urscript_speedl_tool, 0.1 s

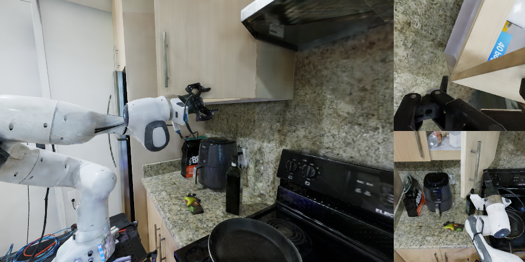R 69 -41 675, 82 -15 55, -32 -92 22, 88. Camera 539, 0 13 99, 100 1 0

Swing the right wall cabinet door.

speedl(in_tool([0.104, 0.027, 0.097, 0.15, 0.24, 0.15]), a=5)
rq_move(0)
